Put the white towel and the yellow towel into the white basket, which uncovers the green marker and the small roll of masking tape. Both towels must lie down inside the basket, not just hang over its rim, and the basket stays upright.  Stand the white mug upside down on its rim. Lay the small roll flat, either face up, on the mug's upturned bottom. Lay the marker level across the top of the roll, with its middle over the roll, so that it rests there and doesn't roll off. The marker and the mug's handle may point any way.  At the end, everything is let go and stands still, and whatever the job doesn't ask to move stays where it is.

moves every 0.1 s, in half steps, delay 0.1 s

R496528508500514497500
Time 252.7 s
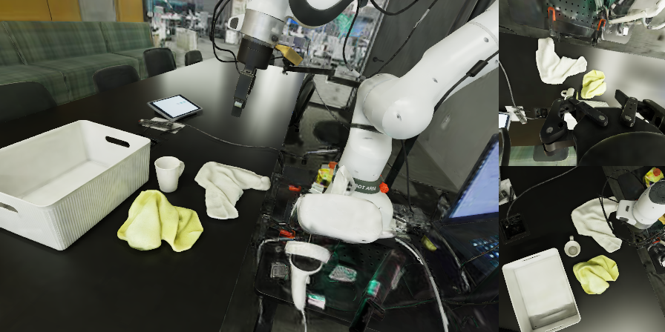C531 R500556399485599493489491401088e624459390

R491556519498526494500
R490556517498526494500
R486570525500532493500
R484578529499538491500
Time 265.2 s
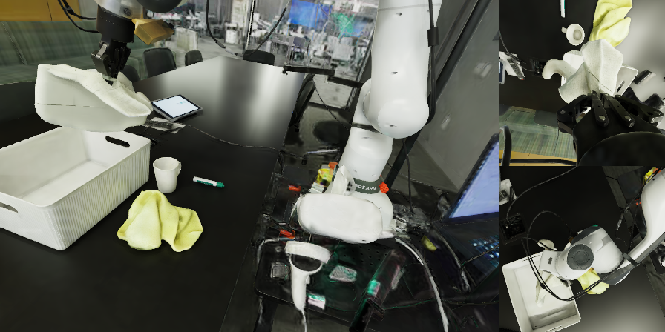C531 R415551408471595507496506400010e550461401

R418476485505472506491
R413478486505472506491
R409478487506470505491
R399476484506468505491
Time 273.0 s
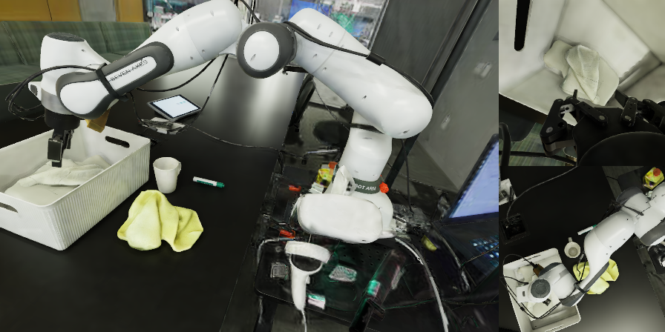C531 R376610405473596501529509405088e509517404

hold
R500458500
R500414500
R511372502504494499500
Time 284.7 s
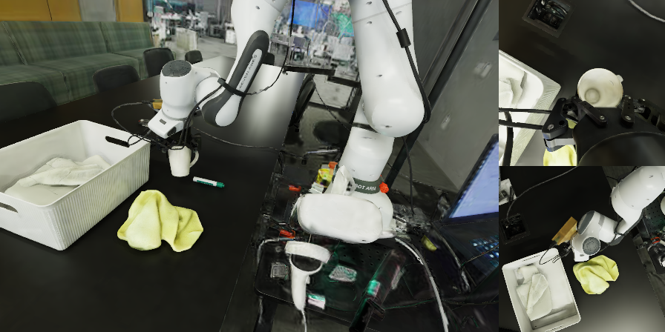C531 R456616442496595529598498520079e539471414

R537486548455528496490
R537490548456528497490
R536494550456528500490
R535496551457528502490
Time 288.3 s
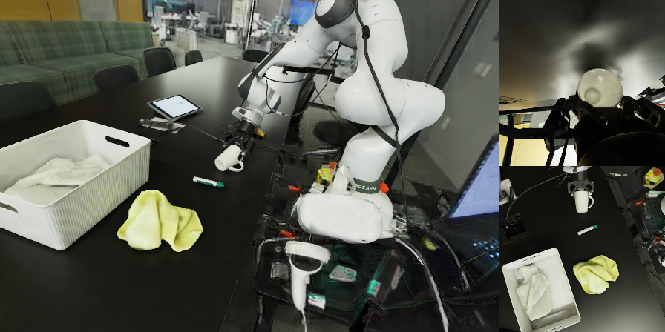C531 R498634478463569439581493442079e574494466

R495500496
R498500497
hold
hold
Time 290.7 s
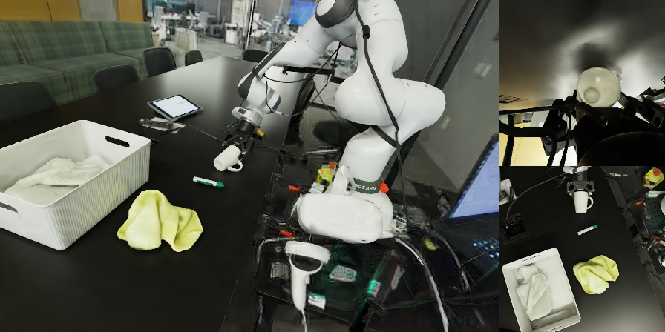C531 R497633478463572442581494442088e573491464

R499458491544496468500
R501466484549494465500
R505476479550494464500
R506484478550496464500
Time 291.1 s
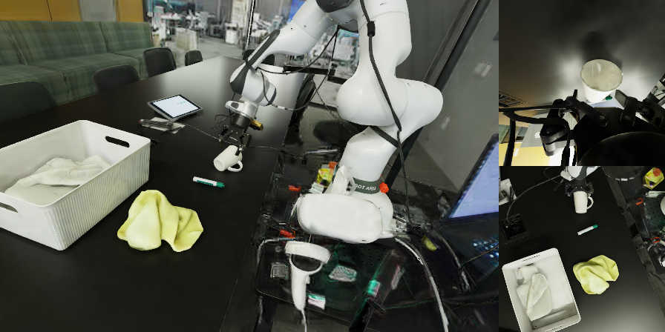C531 R494629477475588459582496442088e566481454

R505488479550498464500
R504492482550498467500
R500494483548498468500
R497498485548498468500
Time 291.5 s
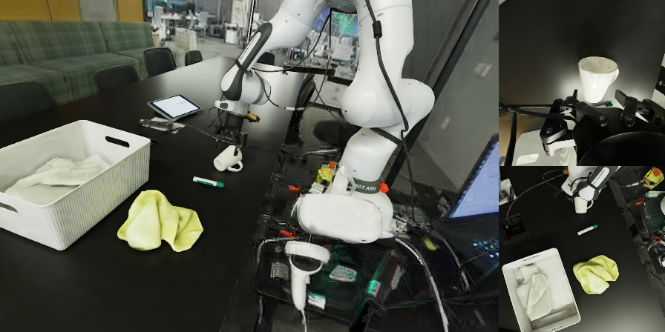C531 R493627473492598482582497443088e555473440

R495504486549500469500
R493510487549500469500
R491514487551500471500
R490518490551500471500
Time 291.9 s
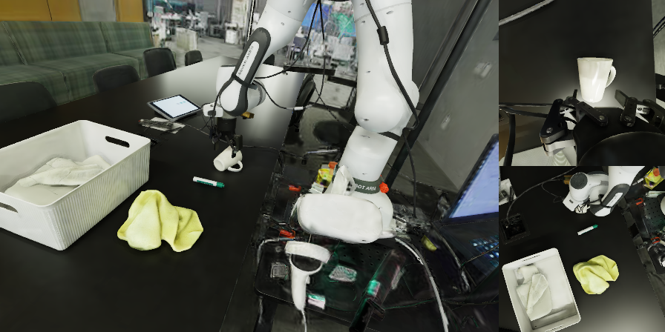C531 R493627470508599507582497443088e544472425

R488522494551500471500
R492534503545502473500
R497542512538502475500
R496542525534502478500
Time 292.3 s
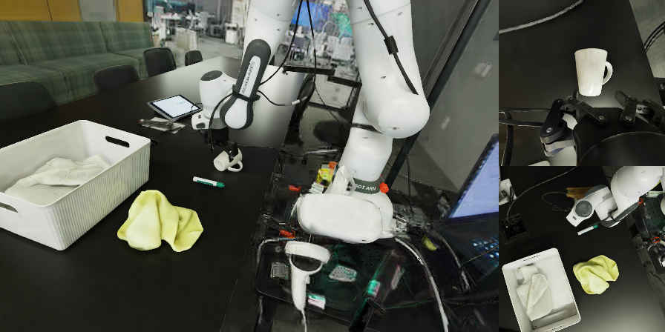C531 R492629464519595527582500443088e535474412

R496540535528500480500
R494536539524500482500
R492532537523500484500
R491530536524500485500
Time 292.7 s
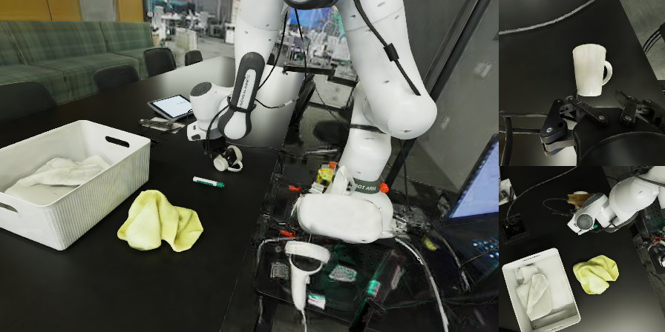C531 R492633465525590535582500443088e529478406

R491530531522500486500
R490524527519498489500
R492520526515498489500
R493514527511498492500
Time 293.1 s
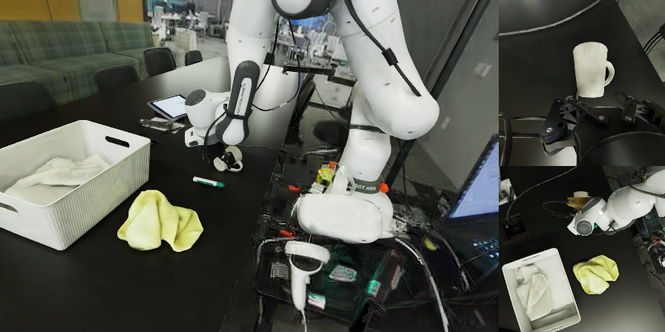C531 R492636465528588539582500443088e526481403

R494510529511500492500
R494506529510500493500
R493506527510500493500
R492508520509498496500
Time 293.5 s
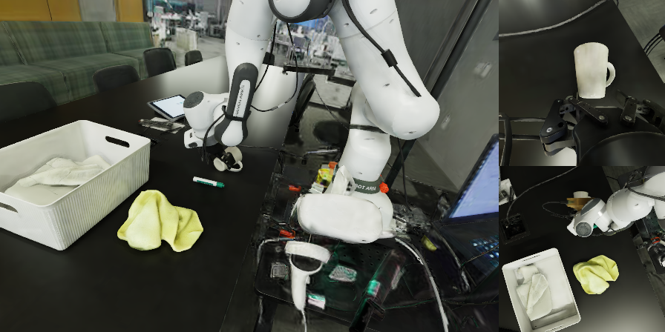C531 R492636467529586541582500442088e525483403

R495510514506498498500
R497508507
hold
hold
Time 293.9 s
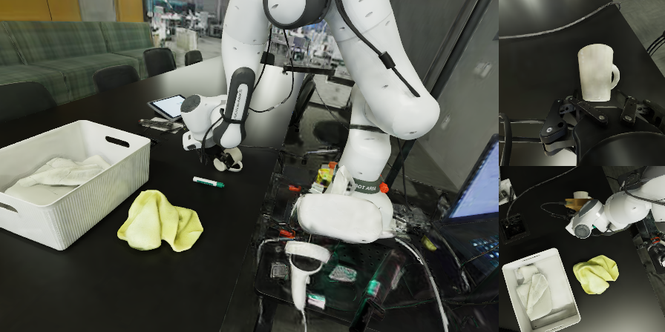C531 R491637469530585544582500443088e523485402

R500496497
R500494497
R502496496
R502496496
R502496496
R502496496
R502496496
R502496496
R502496496498500501460
R502498496497500500460
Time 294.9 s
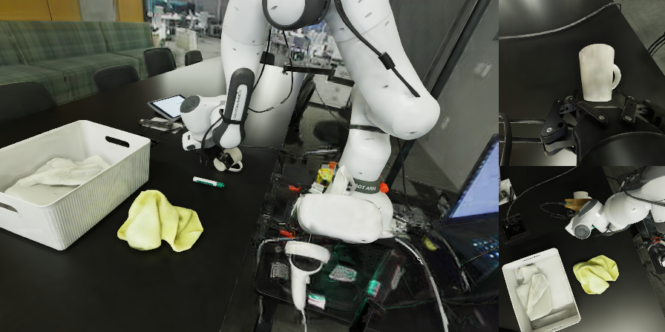C531 R490637469530585544582501443085e523485402

R505498496497500500460
R505500496499500498460
R503500498499500498460
R502500499499500498460
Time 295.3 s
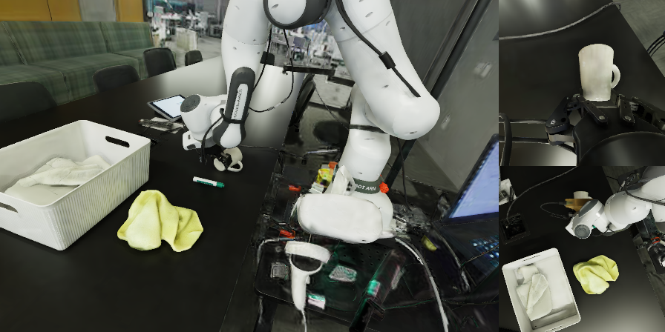C531 R491637469530585544582500443063e523485402

R502500499499500498460
R502500499499500498460
hold
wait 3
R501472502487504509490
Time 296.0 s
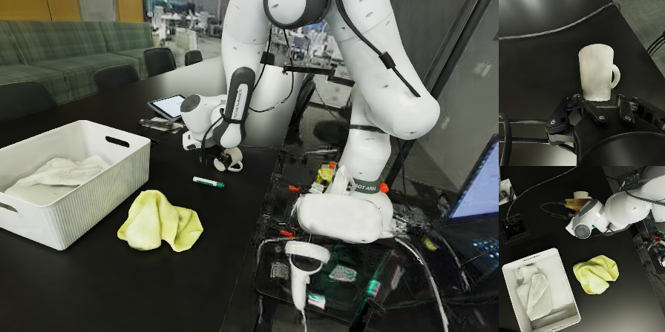C531 R491637469530585544582500443063e524484403

R502444506476508518490
R501432509463512527490
R499428513457516536490
R498434511455516540490
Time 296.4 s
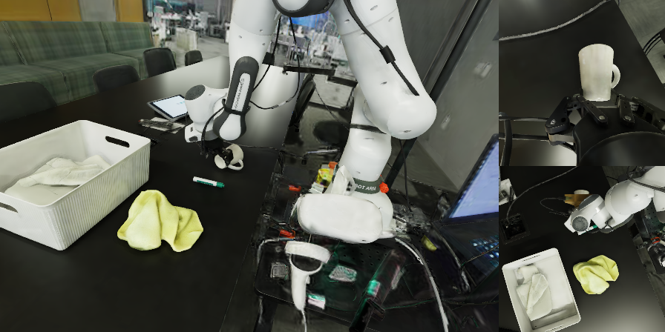C531 R491631470525592531580498440063e531478410

R500444507456516542490
R498452504459514542490
R497460502459514542490
R494464505462514542490
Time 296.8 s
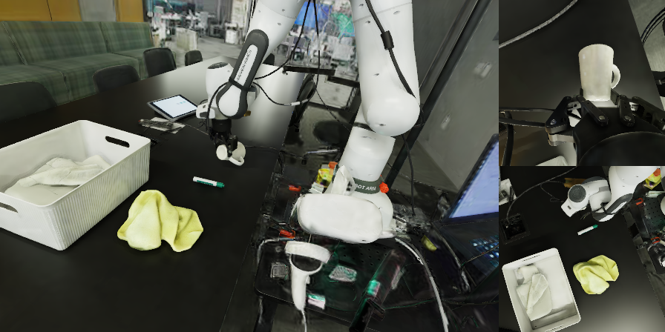C531 R492624471509599507575497434063e545470423

R493468507463516544490
R494470512464516543490
R493472515466516542490
R495478514466516542490
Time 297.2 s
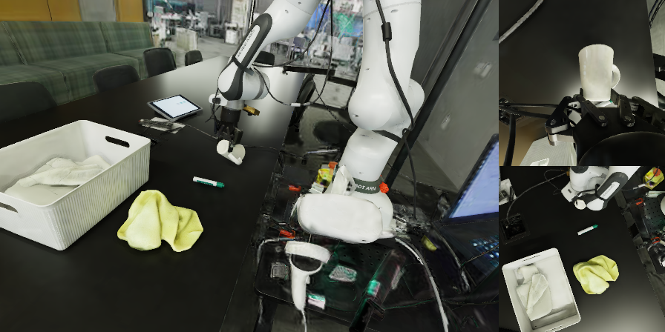C531 R492619471488598486571498429063e556467432

R494480512466518542490
R492484513464518543490
R489488515464518543490
R486494518464518546490
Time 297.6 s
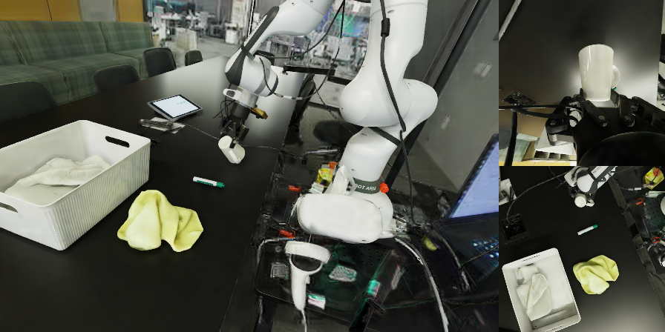C531 R493615472468590471566499425063e566467439

R480500520465518547490
R476506525463520549490
R473508527463520549490
R472514530465520550490
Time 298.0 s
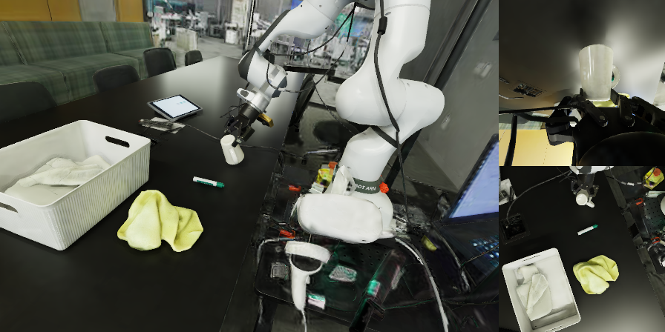C531 R494614472448575460561499421063e575471446

R471516531466522552490
R471524531466522552490
R472528533466522549490
R474526529475518538490
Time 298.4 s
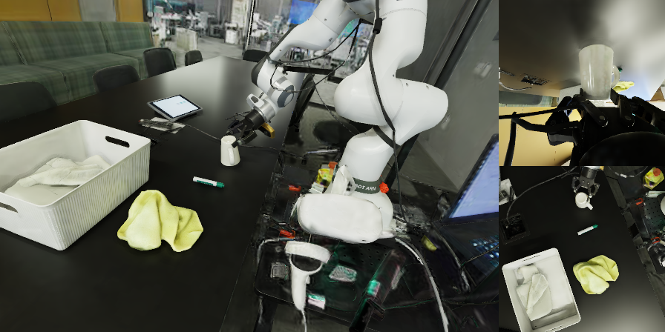C531 R494615474431555454556500417063e583478456

R474528526483514524490e548582564
R474528522489510515490e538568549
R474526516491508509490
R481532514494506505490
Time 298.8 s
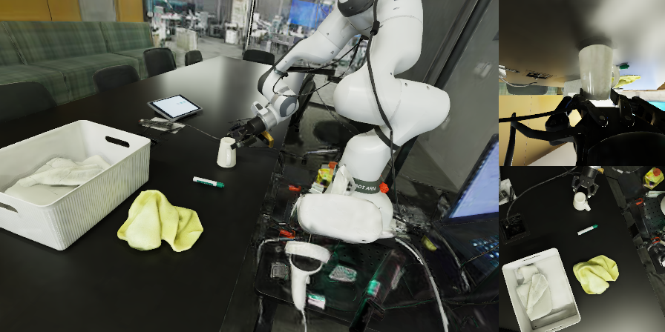C531 R492616475424545454552501415063e588486463

R487538512497504502490
R491536511
R493532510e523544525
R493526510e522538524
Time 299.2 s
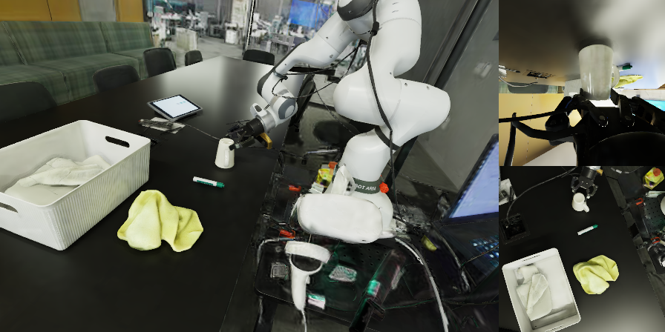C531 R491618476423544454552501415063e590489464

R493522510496506501490
R494520512493506500490
R495522511494506499490
R494520509494504499490
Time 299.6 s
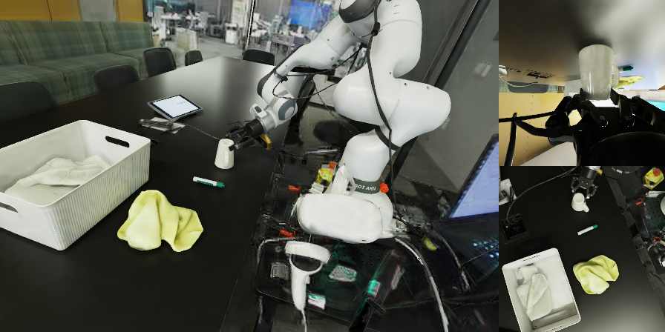C531 R491620476423544454552502414063e591491466

R494514505494504499490
R494506502
hold
hold
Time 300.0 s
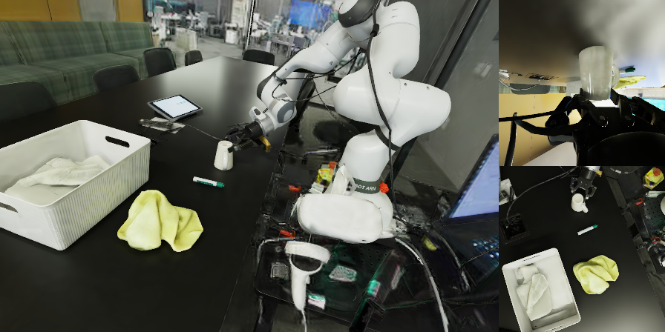C531 R490621477422542455550500413063e592494467

hold
R504500499
R504500499
R503500498
R504500499
R503500498
R503500498
R503500498
R503500498502500499525
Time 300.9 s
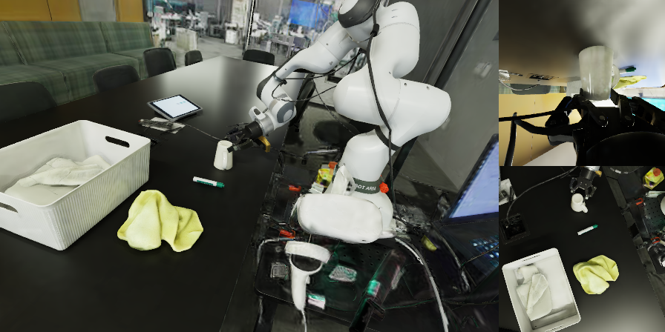C531 R490621477422542455550499413063e592494467

R503500498502500499525
R503500498502500499525
R503500498502500499518
R503500498502500499509
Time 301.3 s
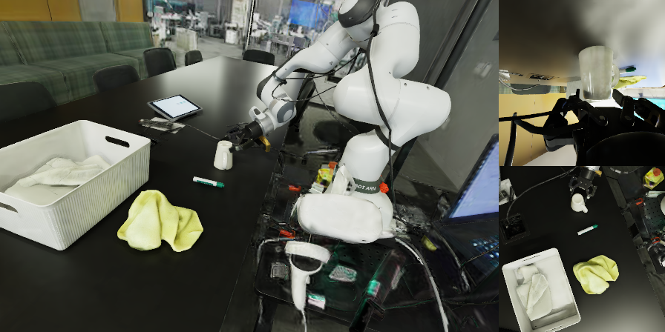C531 R490621477422543455550500413087e592494467

R502500496
R502502496
R502502496
hold
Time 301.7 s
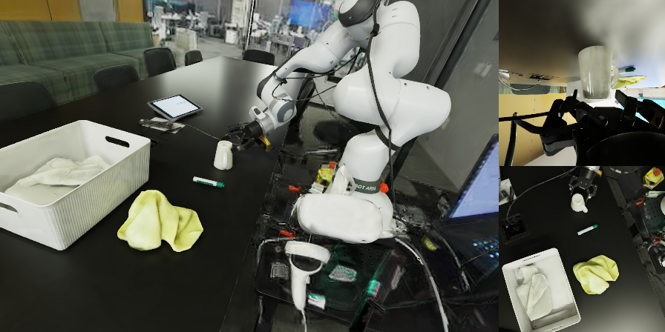C531 R490621477422543455550500413088e592493467

hold
hold
hold
R507458503500500497500
R514416502500502493500
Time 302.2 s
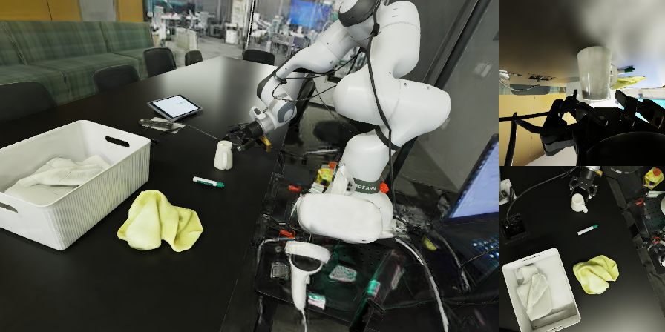C531 R491621477422544455550500414088e592491466

R501414477499506481500
R485422449497510472500
R475448432497512468500
R465474417498512462500
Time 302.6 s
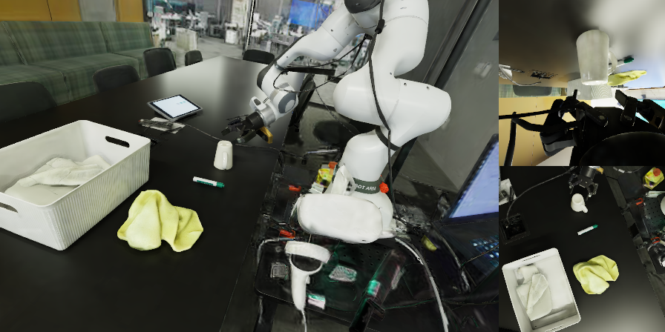C531 R489610473424550458547495412088e589482459

R460490413498514460500
R458494422499514461500
R454494422499516461500
R452492426500518463500
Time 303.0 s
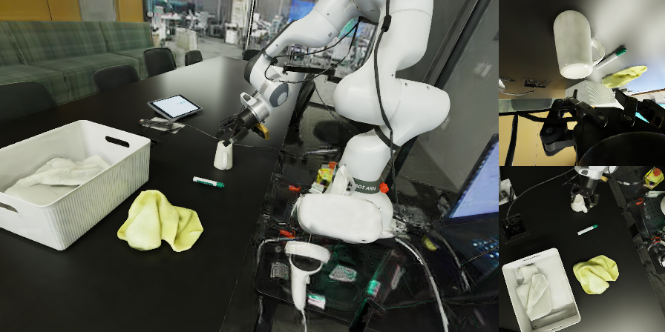C531 R483610461433563461540487409088e580473450

R453492431500518466500
R450490430500518466500
R447490427500520466500
R448490431501520467500
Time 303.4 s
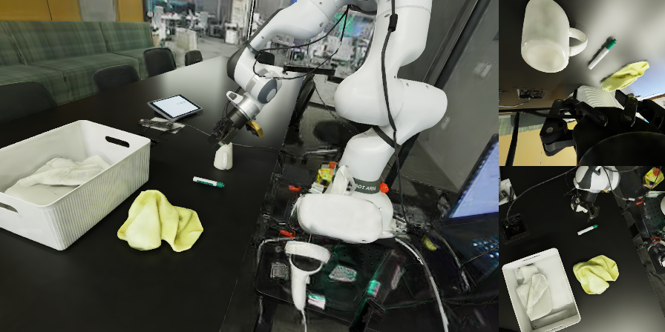C531 R476610449443575466530481407088e571469442

R443488428502522469500
R442488426504522468500
R445490431505522469500
R447492430505522469500
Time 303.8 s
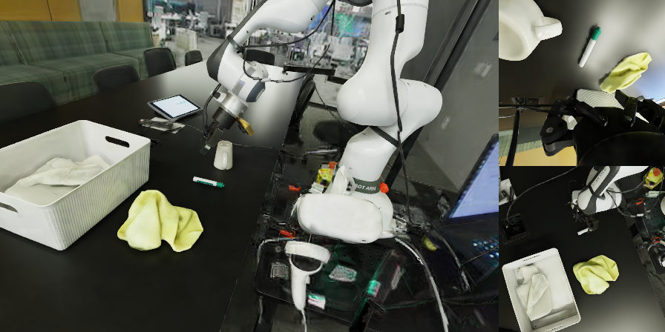C531 R469609438453584473517479404088e562466433

R446492428507522468500
R449494433505522469500
R447492430508524470500
R443490428508526470500
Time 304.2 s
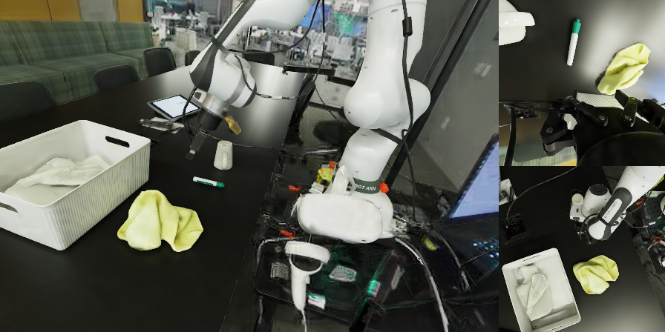C531 R462609427465592480505480402088e553464421

R441492432507524473500
R440494427506524471500
R440498427508526470500
R445502434508526470500
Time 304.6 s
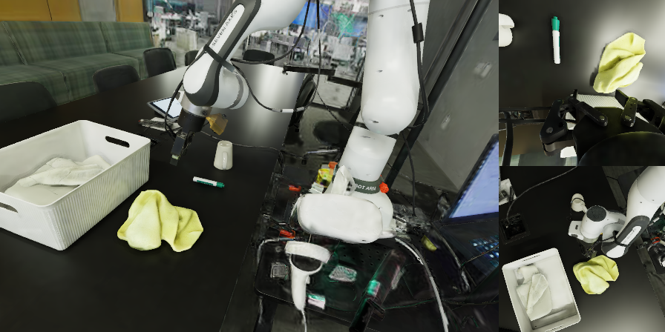C531 R455608415476596488492486401088e548464408

R442504433509526469500
R443510438511524470500
R443516445511522470500
R451522463510518476500
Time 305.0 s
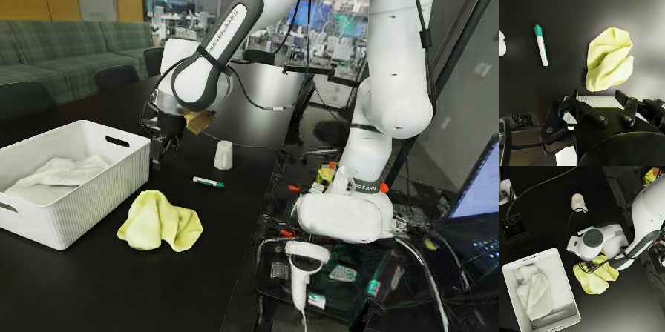C531 R449605403488599493479491403088e544465400

R459538478510514480500
R469550491508510484500
R473554497509508486500
R476552498508506487500
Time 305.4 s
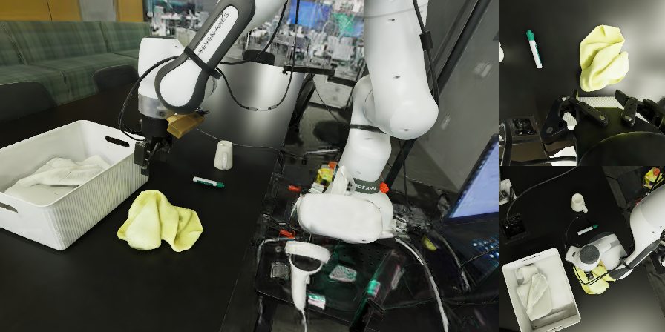C531 R445607399493600496473494404088e540467397

R478546496506504488500
R479542495507504490500
R480538497507504490500
R483538497507504490500
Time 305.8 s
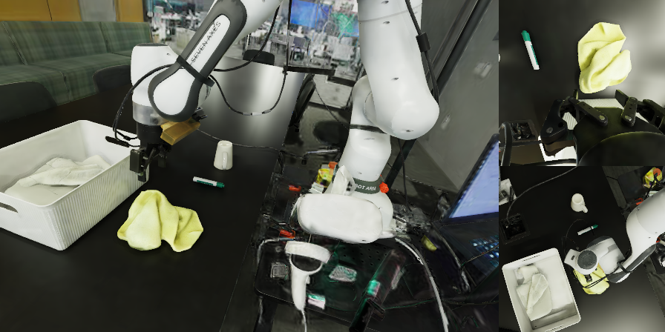C531 R444611397496600497471496404088e536470396

R483536497507504490500
R486532501506502491500
R487528502507502493500
R489524505505500494500
